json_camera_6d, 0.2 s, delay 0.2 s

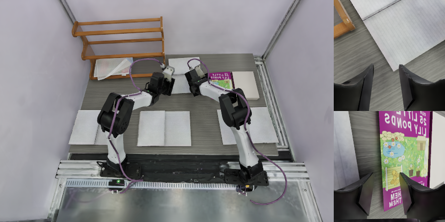R 261 -142 1107, 54 -30 79, 74 -28 -61, 41. L 11 -145 1071, 44 -44 78, 87 41 -27, 39. Camera 949, -5 -47 -88
{"right": {"position": [0.261, -0.142, 1.107], "rotation": [-0.405, -0.911, -0.075, 0.741, -0.279, -0.611], "gripper": 0.041}, "left": {"position": [0.011, -0.145, 1.071], "rotation": [0.201, -0.800, -0.566, 0.873, 0.408, -0.267], "gripper": 0.039}}

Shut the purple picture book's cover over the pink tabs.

{"right": {"position": [0.278, -0.143, 1.108], "rotation": [-0.407, -0.910, -0.078, 0.758, -0.289, -0.584], "gripper": 0.041}, "left": {"position": [0.011, -0.145, 1.071], "rotation": [0.202, -0.801, -0.564, 0.874, 0.407, -0.266], "gripper": 0.040}}
